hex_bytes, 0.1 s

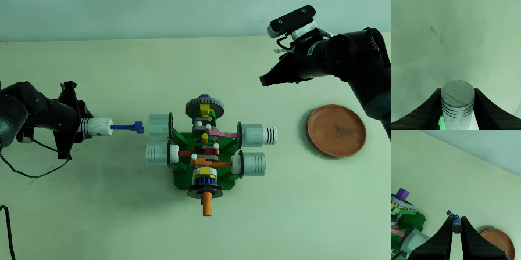R 173 601 436, -22 84 50, 89 -4 45, 10. L -257 738 372, 25 93 26, 2 -27 96, 40. Camera 855, -1 90 44, 100 1 0

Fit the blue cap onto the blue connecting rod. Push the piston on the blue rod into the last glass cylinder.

8097437F883C7F37A9FFF8067FF7FE7F88027F9FFF
